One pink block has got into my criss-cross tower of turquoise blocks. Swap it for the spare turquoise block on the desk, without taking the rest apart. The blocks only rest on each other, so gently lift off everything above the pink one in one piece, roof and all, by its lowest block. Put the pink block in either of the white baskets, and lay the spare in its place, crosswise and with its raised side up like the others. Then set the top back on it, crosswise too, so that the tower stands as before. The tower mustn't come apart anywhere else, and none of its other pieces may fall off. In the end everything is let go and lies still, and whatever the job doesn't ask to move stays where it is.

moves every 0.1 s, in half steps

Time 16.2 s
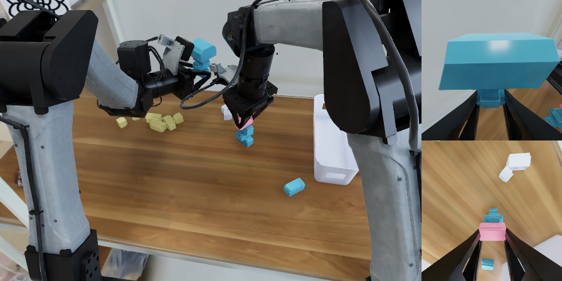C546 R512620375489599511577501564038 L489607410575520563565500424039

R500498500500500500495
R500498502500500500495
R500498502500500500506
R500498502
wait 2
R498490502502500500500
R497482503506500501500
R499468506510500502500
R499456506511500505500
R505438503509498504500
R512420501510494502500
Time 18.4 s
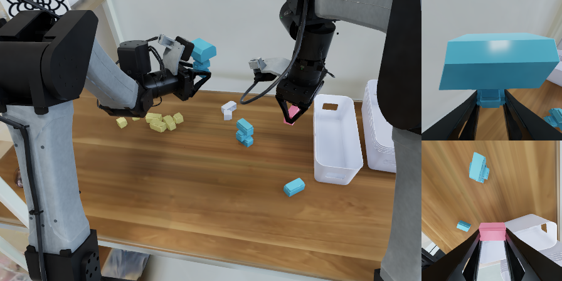C546 R539610368494600503552501585038 L489607410575520563565500424039

R578484462499456494500
R574486461500458492500
R574500463500460492500
R569516464500460492500
R558520470499464494500
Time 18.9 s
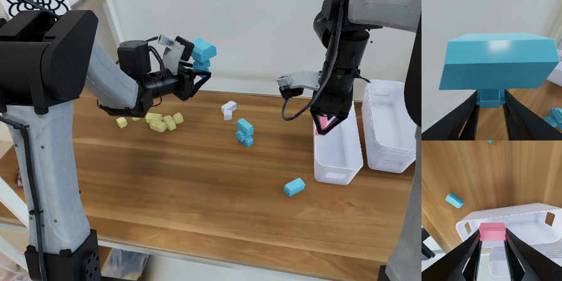C546 R553614361498600496533504594038 L489607410575520563565500424039

R546534477501470494500
R532544483505476497500
R524540483503482497500
R516534483502488498500
R510530490502492498500
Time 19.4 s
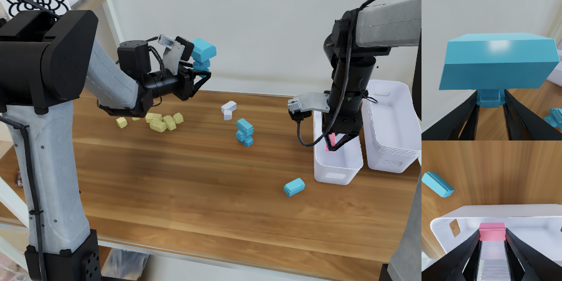C546 R558624359500600497522503598038 L489607410575520563565500424039

R506530489
R506528489
R506528489
R507524487
R507522487
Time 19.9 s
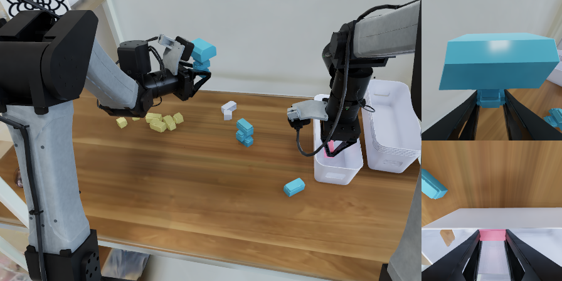C546 R558628359500600498521502598038 L489607410575520563565500424039

R506522489
R506526489
R507526487
R505524487
R507516487
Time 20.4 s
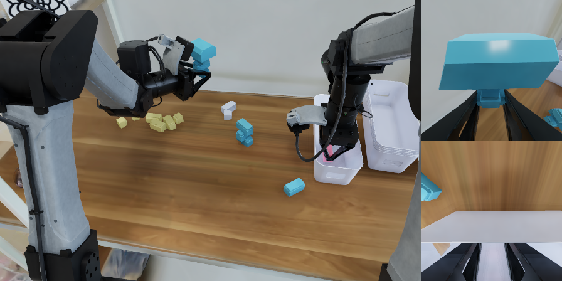C546 R558631359500600498521502598038 L489607410575520563565500424039

R506512489
R506508489
R506508489
R506508489
R506508489
R504506491
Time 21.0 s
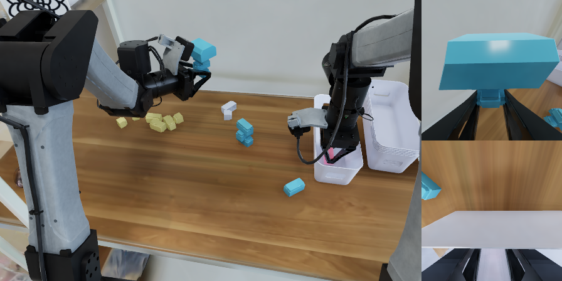C546 R559633358500600497520503598038 L489607410575520563565500424039

R501502496
hold
hold
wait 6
R500496502
R500496502502500500514
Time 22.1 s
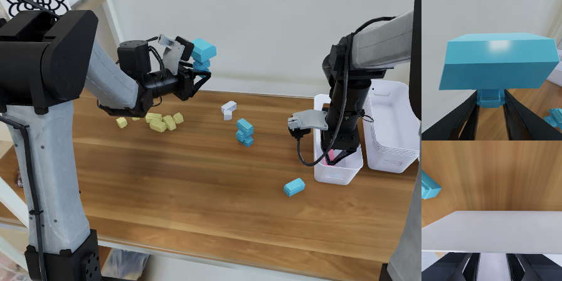C546 R559633358500600497520503598041 L489607410575520563565500424039

R500496502502500500514
R500496500502500500508
hold
R500496500
R502494502
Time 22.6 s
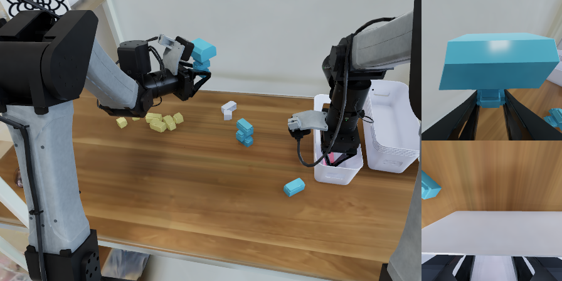C546 R559633357500600497520503598052 L489607410575520563565500424039

R501486504504500501500
R501480506506500499500
R500468510510500500500
R499462512512500501500
R498444508508498500500
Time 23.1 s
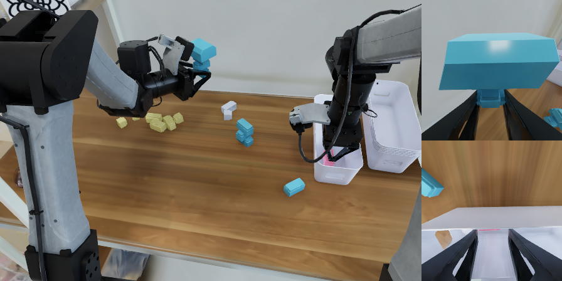C546 R559628359501600502520498598052 L489607410575520563565500424039

R495430503
R482418496503488495500
R470410496508476492500
R456424486506464489506
R447440480505458487506
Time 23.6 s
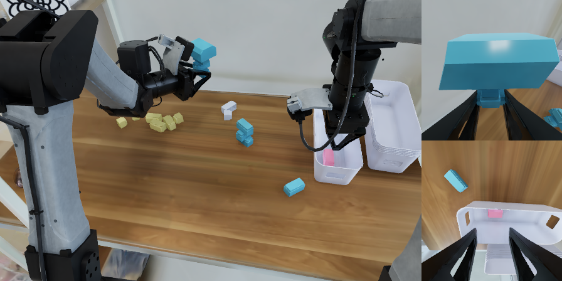C546 R555614355504600503509497600056 L489607410575520563565500424039

R446458476501454484507
R447466470500454484500
R449474464498454481505
R452482459498454481500
R453496455496454481505
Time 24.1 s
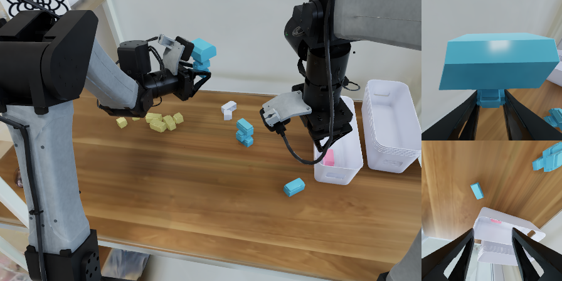C546 R543608348511599507478495598065 L489607410575520563565500424039

R455508453494454480500
R462532459494460482500
R470548467495468485500
R482542480496478489500
R490538488498486491500
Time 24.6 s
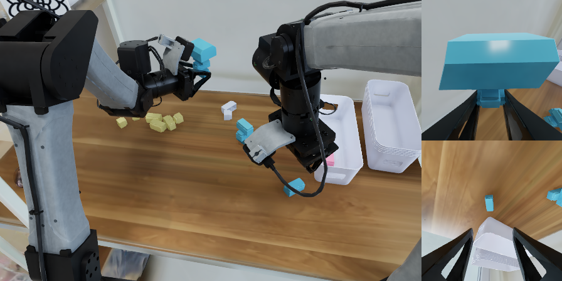C546 R536614341517598507458501591067 L489607410575520563565500424039

R495536497499492494500
R495538495497494495500
R495536493495496495500
R495534493495496495500
R495532493495496495500
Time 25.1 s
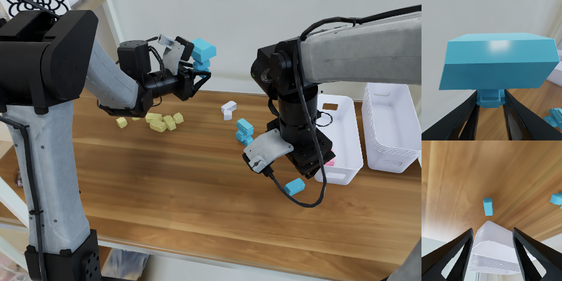C546 R536619341517598510456499590067 L489607410575520563565500424039

R495532493493496494500
R495534493493496494500
R495536493493496494500
R496534491493496494500
R495528493493496496500
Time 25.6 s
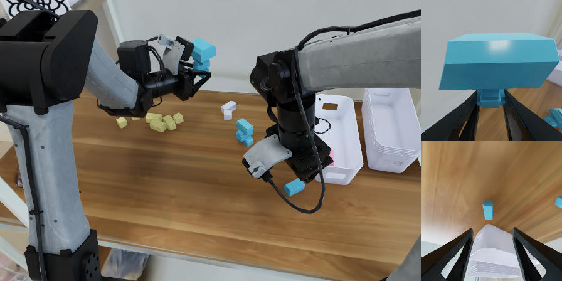C546 R536622341518598510456499590067 L489607410575520563565500424039

R495522493493496496500
R495520493493496496500
R495520493493496496500
R495520493493496496500
R495520493493498496500
R497514495495498497500
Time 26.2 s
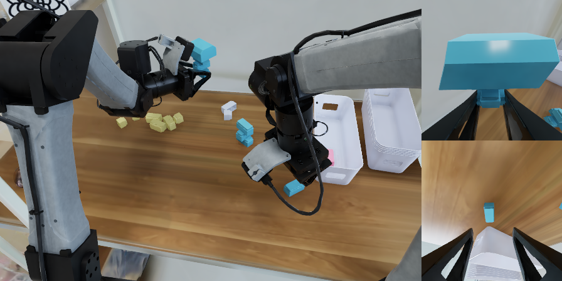C546 R536624341519598508455501589067 L489607410575520563565500424039

R497508497
hold
hold
hold
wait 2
R502504502504500501500
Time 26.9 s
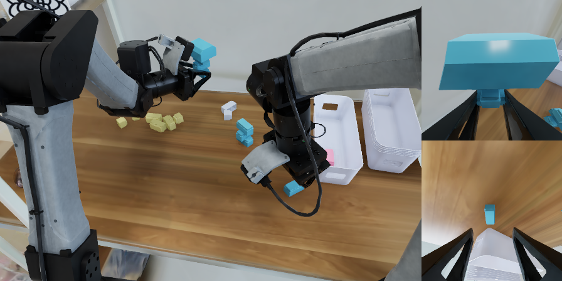C546 R535625341519598508455502589067 L489607410575520563565500424039

R502510502506500501500
R506520501509500504495
R506526501515500505495
R506514499511500505492
R509506496504500501492
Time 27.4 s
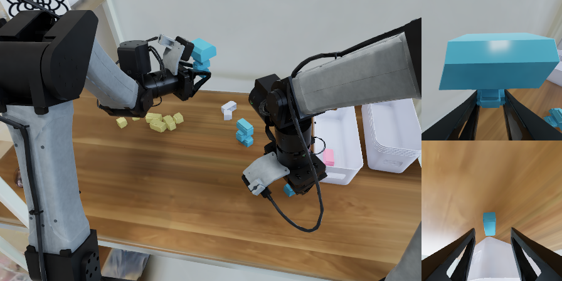C546 R536631340518598512454497589058 L489607410575520563565500424039

R506500501500500500492
R506504501498502500494
R506508499496502499500
R507514497495502497500
R505514497495500497500
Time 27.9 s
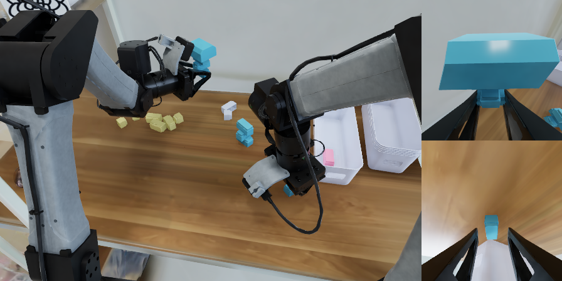C546 R536634340519598510454500589051 L489607410575520563565500424039

R504514499495500497500
R506510501
R503504503498502500495
R503500505500502500495
R503498505500502500492
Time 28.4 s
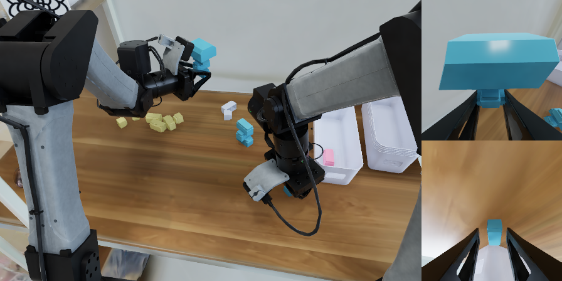C546 R537636339520598507454503589045 L489607410575520563565500424039

R503496505500502502492
R503496507502502502492
R500496508502500502492
R499496506502500502492
R499496506502500502492
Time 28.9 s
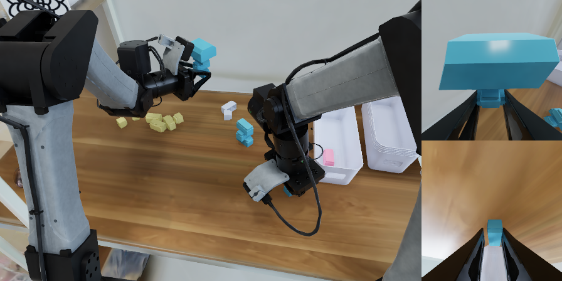C546 R537636339520598507454503589029 L489607410575520563565500424039

R499496506502500502492
R499496504502500500492
R499496504502500500492
R499496504502500500492
R499496506502500500492
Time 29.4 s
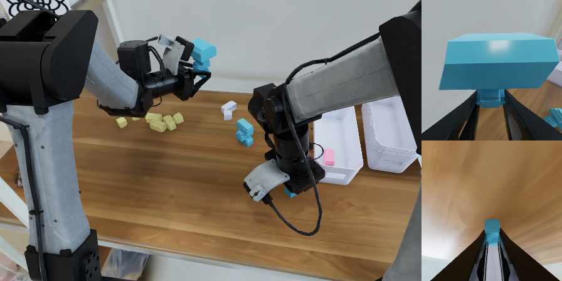C546 R537636339520598507454503589019 L489607410575520563565500424039

R499496504502500500495
R499496504502502500495
R500498502500502500506
hold
hold
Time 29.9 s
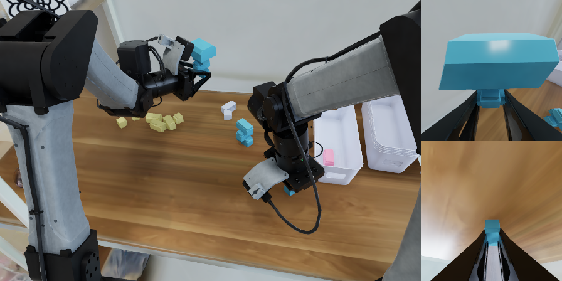C546 R536635340520598508454502589019 L489607410575520563565500424039

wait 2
R500492502503500503500
R499484504505500503500
R497470505511500505500
R494458509517500508500
R493446513513498505500
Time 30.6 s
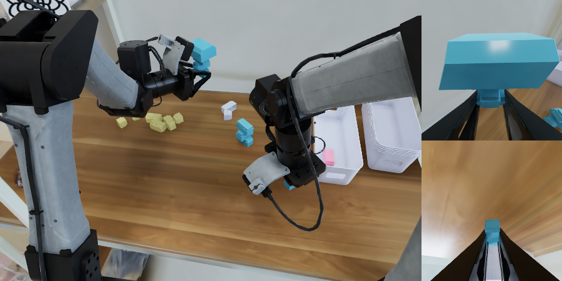C546 R536631341518598513454496589019 L489607410575520563565500424039

R492442510
R479448532500496502500
R466450554500492502500
R466470550498492502500
R468488544492490498500
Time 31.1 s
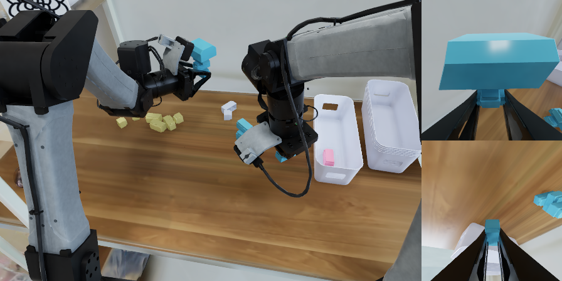C546 R532620351516597516454493588019 L489607410575520563565500424039

R463490547488488497500
R454486560490486500500
R451486563491486502500
R450486561491486502500
R449490554491486502500
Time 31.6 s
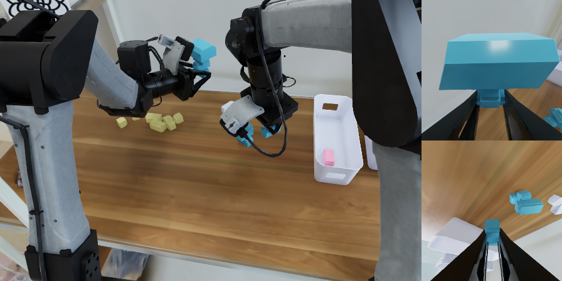C546 R525616366516598512450498586019 L489607410575520563565500424039

R460498534492488500500
R464500525492488500500
R465500521492488500500
R464500525492488500500
R468502517492490500500
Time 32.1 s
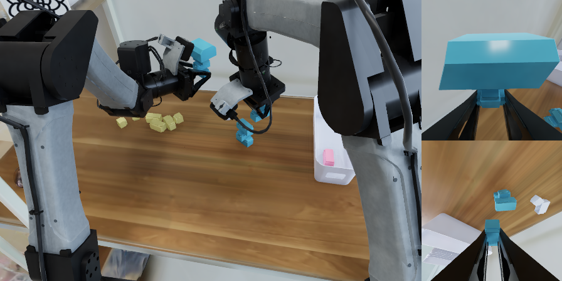C546 R521613374516598511446500584019 L489607410575520563565500424039

R471506512492490500500
R474508507494490501500
R477510501494492501500
R478510499492492500500
R476510499492492500500
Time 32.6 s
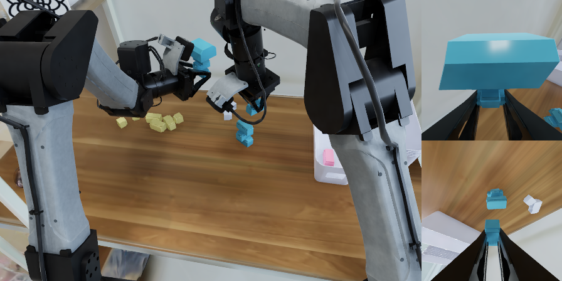C546 R519611378516598510445500584019 L489607410575520563565500424039

R475510503494492501500
R475510501492492500500
R478512497492492500500
R481516494494492501500
R482516488494494501500
